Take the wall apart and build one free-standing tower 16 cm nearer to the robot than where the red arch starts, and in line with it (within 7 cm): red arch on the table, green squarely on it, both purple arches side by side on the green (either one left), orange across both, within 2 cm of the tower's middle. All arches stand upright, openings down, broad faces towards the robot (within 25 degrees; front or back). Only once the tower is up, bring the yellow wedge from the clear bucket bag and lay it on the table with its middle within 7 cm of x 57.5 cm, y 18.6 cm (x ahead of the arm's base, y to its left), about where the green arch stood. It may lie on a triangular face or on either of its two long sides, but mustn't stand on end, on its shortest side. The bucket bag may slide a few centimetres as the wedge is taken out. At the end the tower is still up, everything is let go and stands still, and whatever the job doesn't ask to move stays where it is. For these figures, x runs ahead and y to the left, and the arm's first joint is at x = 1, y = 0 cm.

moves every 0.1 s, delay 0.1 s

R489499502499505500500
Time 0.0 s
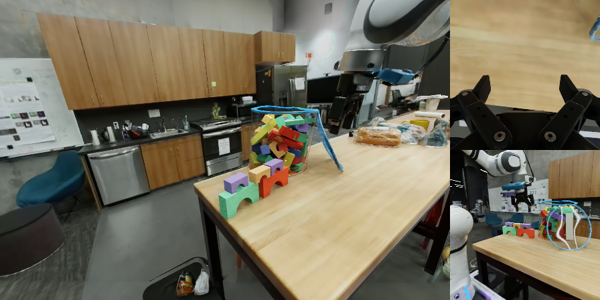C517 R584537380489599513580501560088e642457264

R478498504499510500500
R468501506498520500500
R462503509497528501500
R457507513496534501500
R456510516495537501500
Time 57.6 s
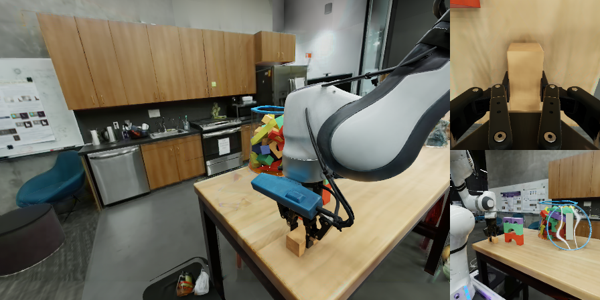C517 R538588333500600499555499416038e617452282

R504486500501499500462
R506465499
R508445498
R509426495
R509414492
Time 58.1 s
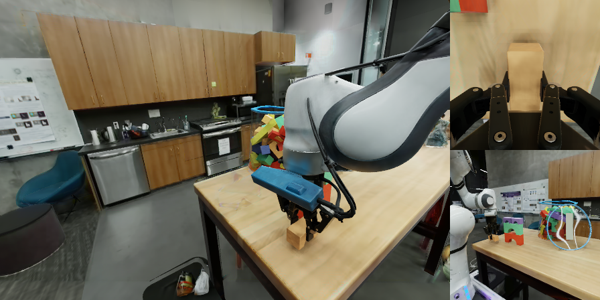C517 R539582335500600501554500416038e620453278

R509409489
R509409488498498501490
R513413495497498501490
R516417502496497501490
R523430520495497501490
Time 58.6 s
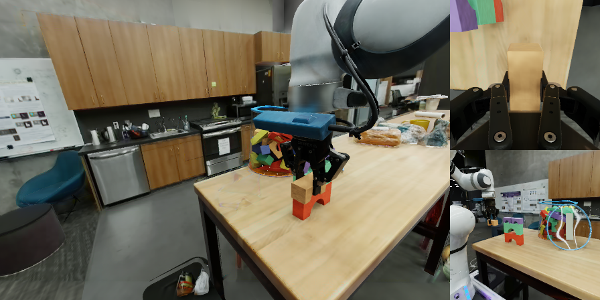C517 R542552336501600504553503415038e633456263

R529441536496497500490
R534460551496497499490
R536475559496497499490
R535490561495497498490
R533500562495497498490
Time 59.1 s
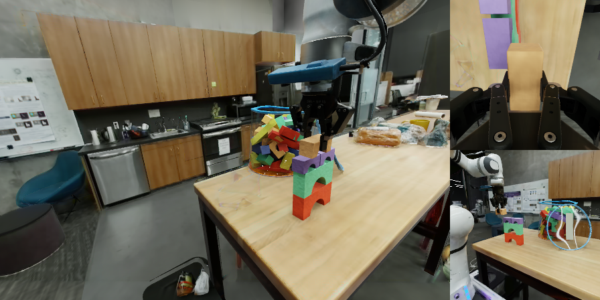C517 R554535355499600504553504415038e634456264

R524512549495497498490
R515521538496496499490
R505516522497496500490
R500508510498496500490
R498499504499497501490
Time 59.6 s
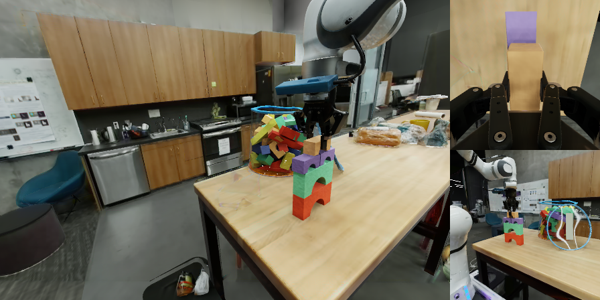C517 R561542368501600501553500415038e629454271

R499494501499497501490
R499494501499497501490
R499494501499497501490
R499494500
R500496499
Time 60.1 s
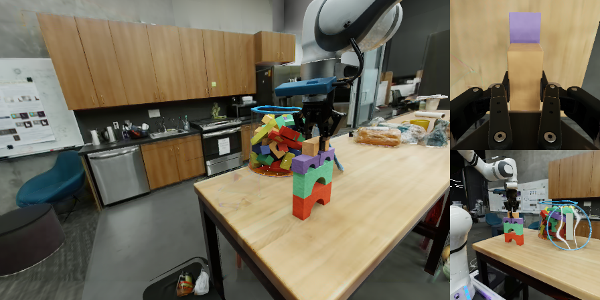C517 R561542369500600501554500416038e629453272

R500497498
R500499496
R499500496
R499500496
R499500497
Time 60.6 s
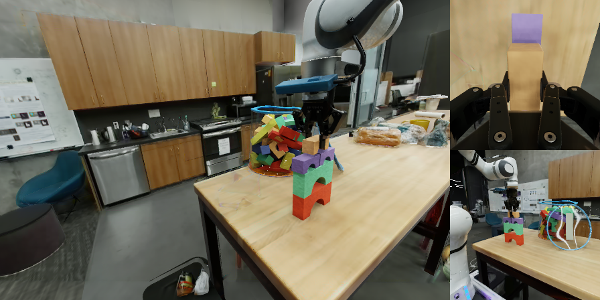C517 R561541369500600500556500417038e629453273

hold
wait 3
R497501500
R495502500
R495504500
R496506500
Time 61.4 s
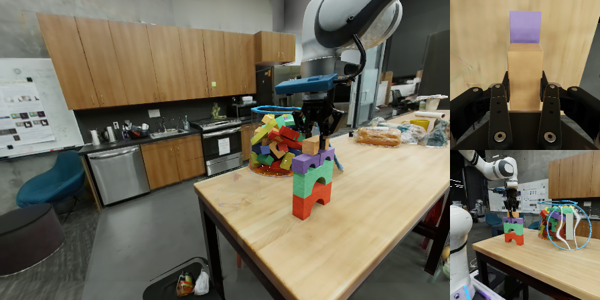C517 R560541368500600499556499417038e629453273

R497505500
R498504501
R498503501501501501526
R498503501501501501526
R498502501501501501526
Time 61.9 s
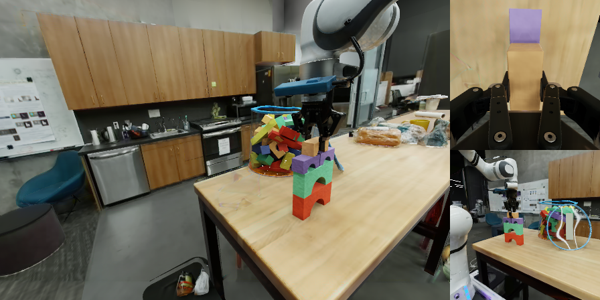C517 R560542368500600498556498417042e629453274

R498502501501501501518
R503490502501501501509
R508477503
R512460515501500502500
R516445524500500503500
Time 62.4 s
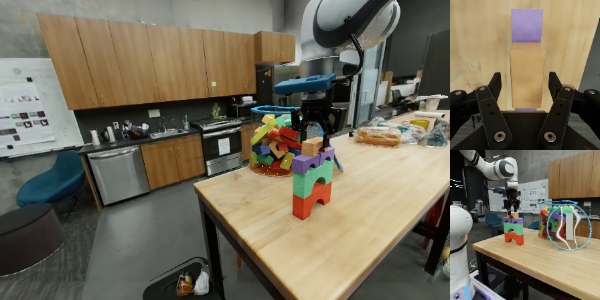C517 R560539370499600499555500416064e629453275

R513446542498499505500
R508452556497499507500
R501462566495499508516
R496470572494499508516
R493473575493498507512
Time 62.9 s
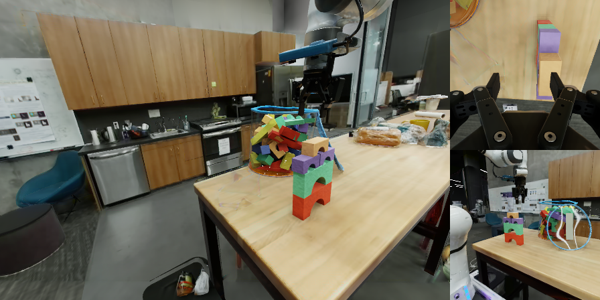C517 R563521385489599499554505416072e627453281

R492472576493498507500
R491470577494498508500
R491468577495498508500
R492467577495498508500
R493467577495497508500
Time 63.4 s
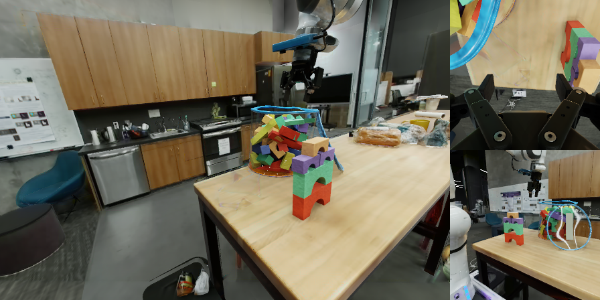C517 R560510414476597493552507415080e617456307

R493467579495497509500
R494469576496498508500
R496475562497498506500
R494479565506497508500
R493478568513497511500
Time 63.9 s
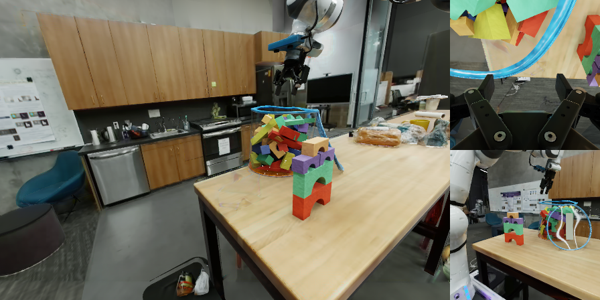C517 R558506434467593486551505414080e610466331

R496506548506497507500
R501537532498498502500
R501558520495499499500
R501565512496499499500
R501543508
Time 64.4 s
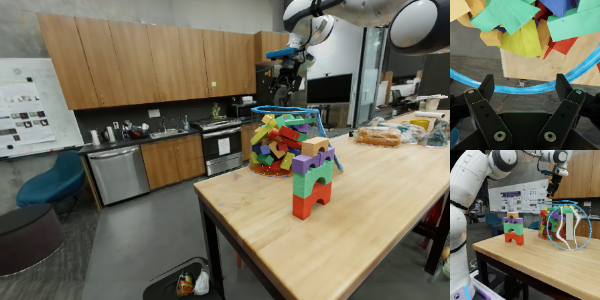C517 R556515447462592486553509416080e608476343

R502521503
R502502499
R503494499
R503493498
R503495498
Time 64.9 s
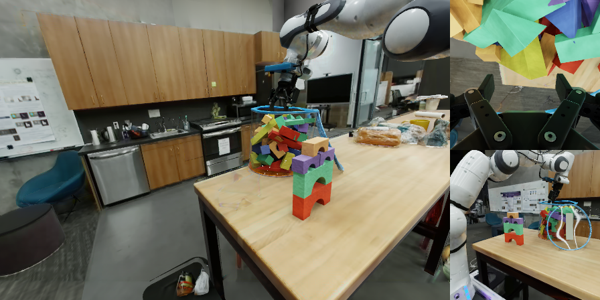C517 R556524449463592485553508416080e608478345

R503498497
R502500498
R501502499
R501502500
R501502501
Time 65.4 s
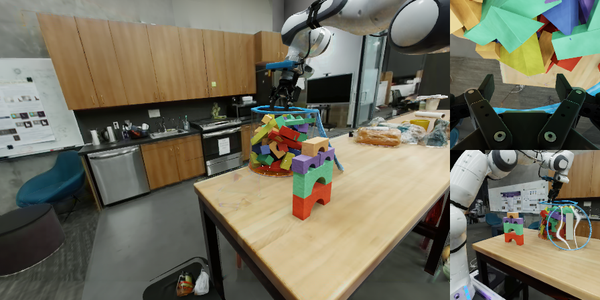C517 R556523448462591486553509416080e608476343

R501501502
R502500502
R502499502
R501499502
hold
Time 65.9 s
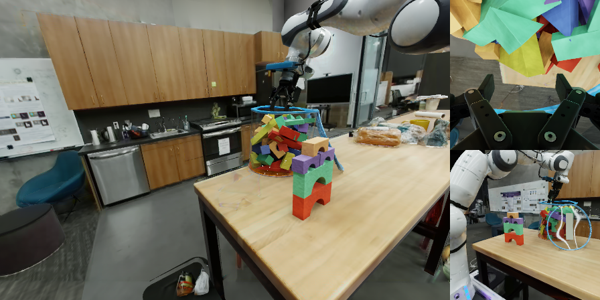C517 R556523448462591486553509416080e608476343

hold
hold
hold
hold
hold
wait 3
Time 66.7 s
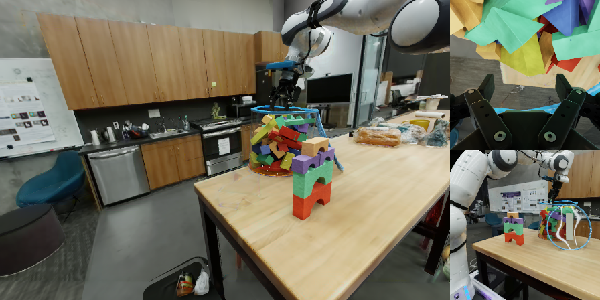C517 R556522449462592487553510416080e608476343

hold
R497511497498500499500
R494520494
R491528491497499498500
R489533489497499498500
R489532490
R490529490
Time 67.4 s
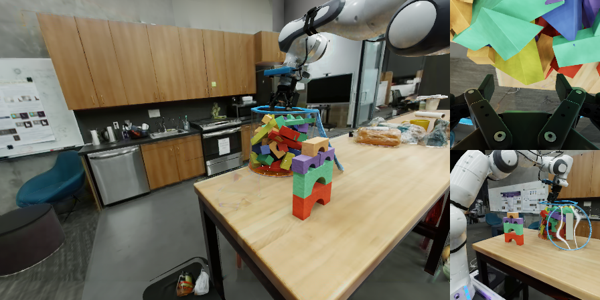C517 R554531447464592483554506416080e607477343

R491525490
R493523489
R493518491504501502500
R493513493506502504500
R493506495512506509500
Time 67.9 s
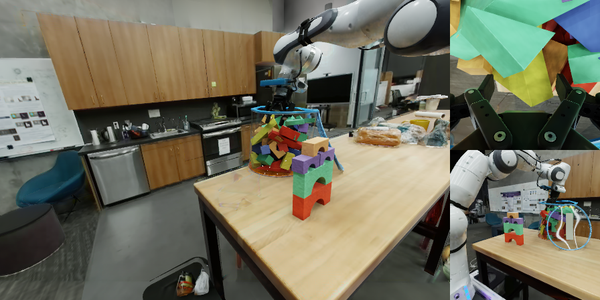C517 R550539447464592484554507416080e606476342

R493500495517509514500
R496497490513508512500
R501497483507505508500
R502500480503502505460
R501502484501501504460
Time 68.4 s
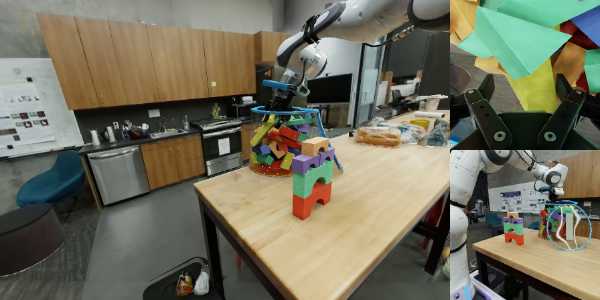C517 R548539450454589500547524415078e608469335

R500503487501501503460
R500505490501501502460
R500506491500501502460
R500506492499501501460
R501507492498500500460
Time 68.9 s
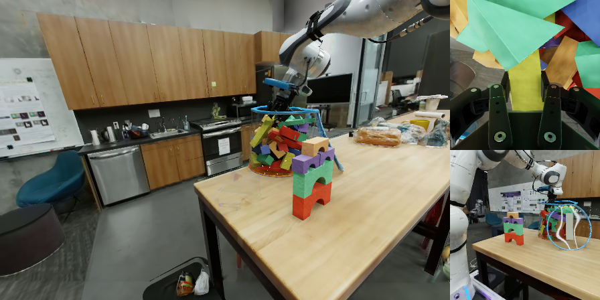C517 R548538448452588503545528415041e609467331

R502507492498500499460
R503501491498499499460
R505495491
R508489492
R510484493
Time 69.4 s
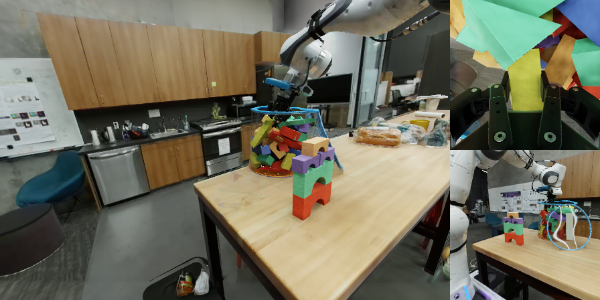C517 R548538447451587504544528415040e609465329

R514476494
R517471495
R521465498
R524461501
R527453505
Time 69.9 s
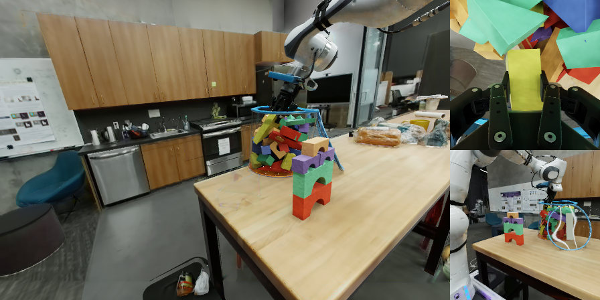C517 R551531444451587502544527415039e611463327

R528446508
R531436510
R534429510
R536424511499501497490
R536423511499502496490
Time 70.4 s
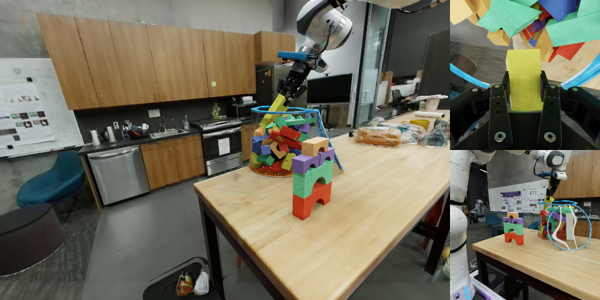C517 R561509443449586501546528416039e614462325

R534429512499502496490
R530437514499502496490
R521460516499503496490
R512479517499503497490
R506493516498503497490
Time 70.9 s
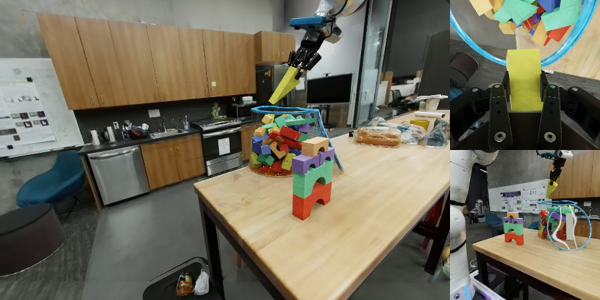C517 R570489443450587502546528416039e617464328

R503498514498502498490
R504497512498502498490
R505495511499502498490
R504492510
R502487509
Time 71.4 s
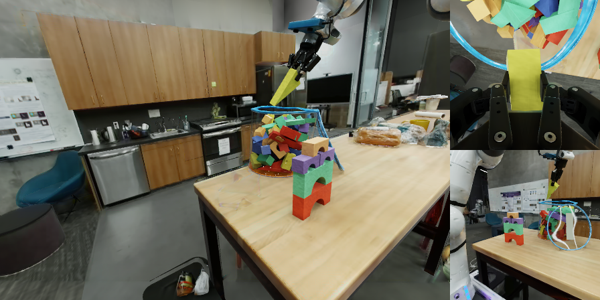C517 R571491445452587499546524414039e616466333

R500483506504501500490
R498480503504500500490
R498483500503500500490
R498489499
R499497500
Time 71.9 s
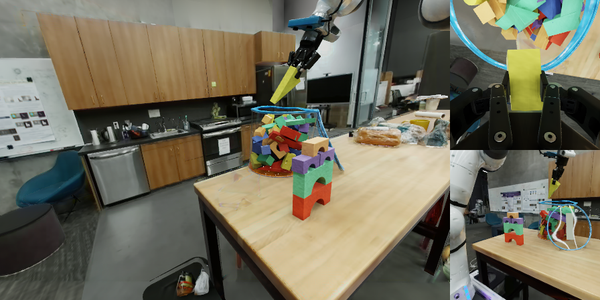C517 R571487446452588501545526414039e616468335

hold
R501504500
R501503500
hold
hold
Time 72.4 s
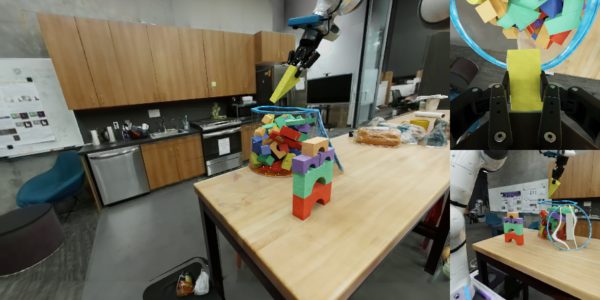C517 R571487447452588501545525414039e616468335

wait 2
R491494490500496499490
R483489481499492498490
R468485466498486497490
R457483455497482495490
R449493449497478494490
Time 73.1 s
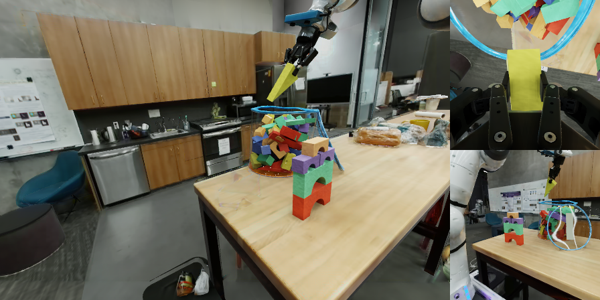C517 R566485440452588495552523417039e615468335

R446503448497475493490
R447519450497473493490
R451530452497472493490
R455542456496472493490
R458550456496473493490
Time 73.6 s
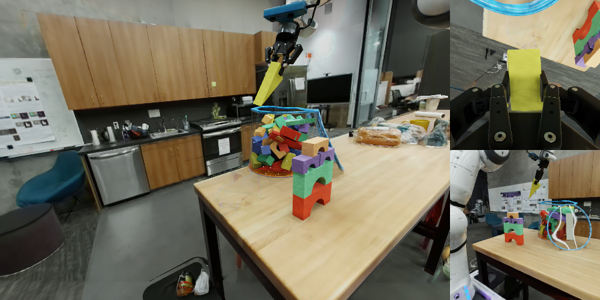C517 R545488420464590477576514436038e607469334

R461555457495474494490
R464558457496475494490
R465558458496475495490
R464559460497476496490
R463560462497476496490
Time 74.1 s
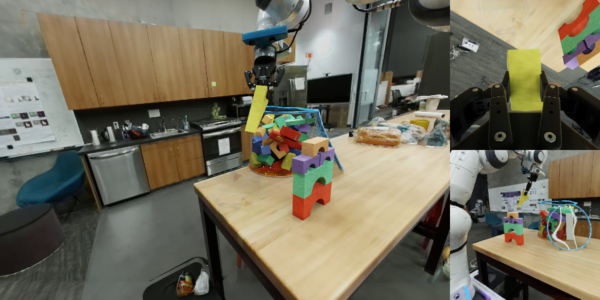C517 R529507403482590461593503463038e599470332

R463561463498476496490
R464563465497475496490
R465564467497474496490
R467567471497474497490
R468569474497475497490
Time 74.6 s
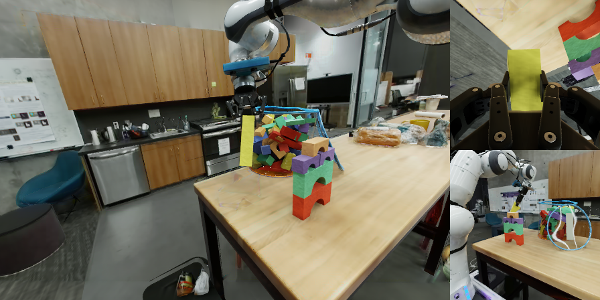C517 R515532387504587451600494496038e589475332

R473573479498478497490
R476575483498482498490
R484568490499485499490
R490559495499487500490
R496543500500491501490
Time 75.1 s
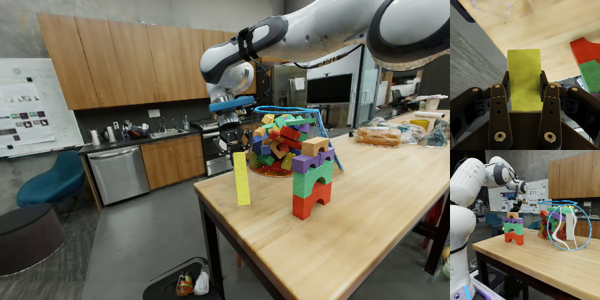C517 R507556379518584449598489516038e581483334

R498531502501494501490
R498523504502496502490
R498521506503497502490
R497522511502498501490
R497524515502498501490
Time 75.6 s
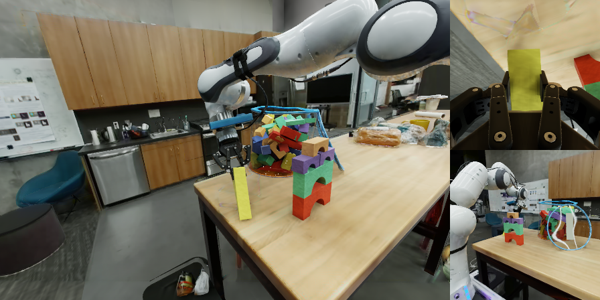C517 R506567380520584450597489521038e578487336

R496526519502498501490
R496530523502498501490
R496534524502497501490
R496537523502497500490
R496535520502497500490
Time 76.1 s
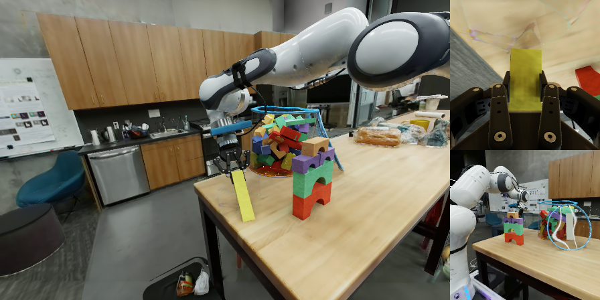C517 R506573384519584449597490520036e577492339

R495530518503497501490
R495526515503497501490
R495524514503497501490
R495520511503497501490
R495516510503498501490
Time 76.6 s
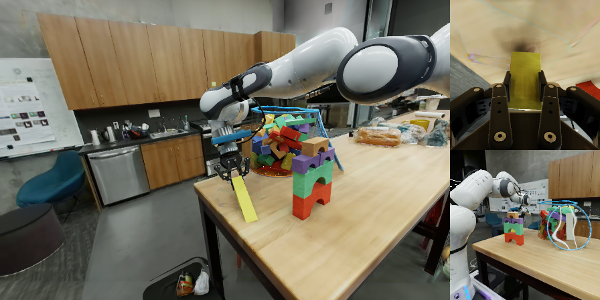C517 R505581387520584449597490521036e575498342

R496513508503498501528
R496510507503498501528
R496509507503498501528
R496508506503498501520
R497494504502498500510
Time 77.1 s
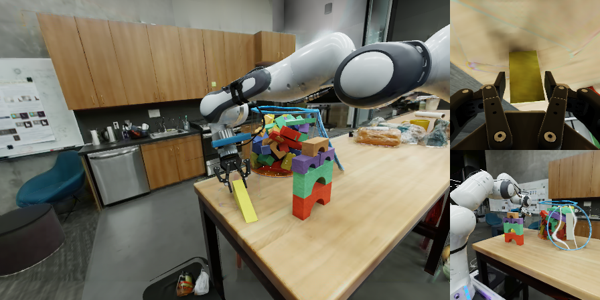C517 R505583389519584449597490521058e574500342

R498479502
R499456499
R503437496
R505428495
R506426493
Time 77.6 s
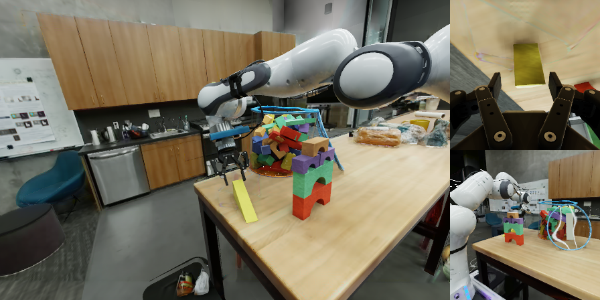C517 R503574390519585452597491523064e574500342

R505447493
R504469493
R503487493
R503495492498501497500
R503497493498502497500
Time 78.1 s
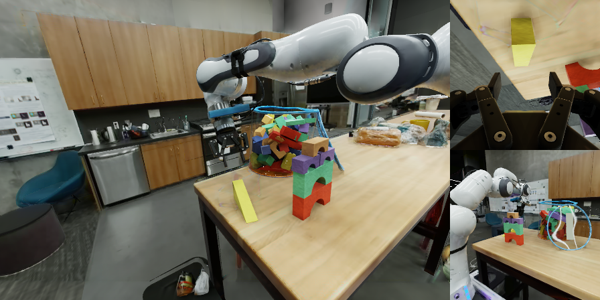C517 R504559390519586453597491524064e574498341

R502497494
R501497497
R500497498
R499498499
R499498499
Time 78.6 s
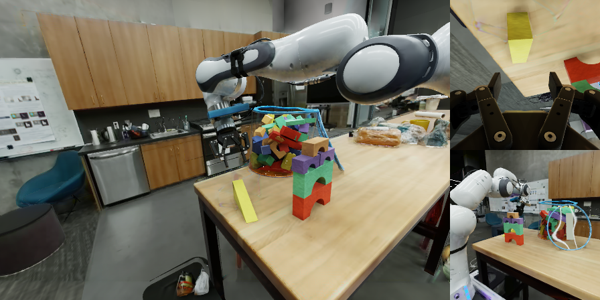C517 R505559389521585451597489522064e574498341

hold
hold
hold
hold
hold
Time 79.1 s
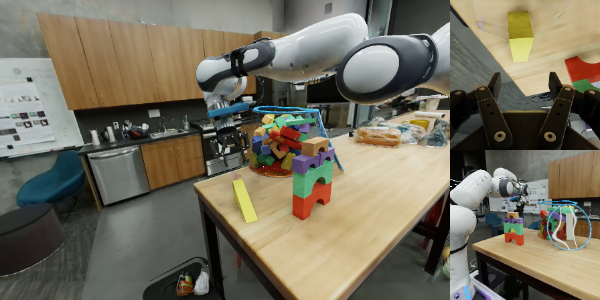C517 R505558388520585451597490522064e574498341

hold
hold
hold
hold
hold
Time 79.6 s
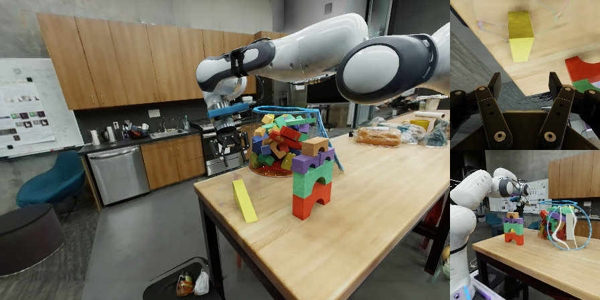C517 R505558388520585451597490522064e574498341

hold
hold
hold
hold
hold
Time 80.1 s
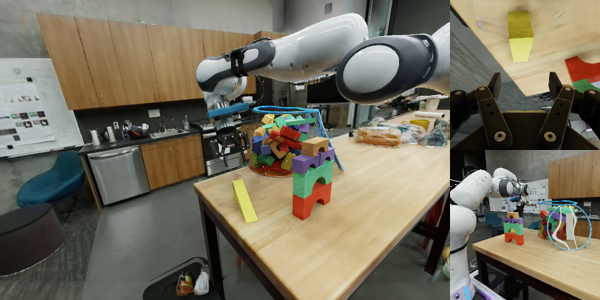C517 R505558388520585451597490522064e574498341

done
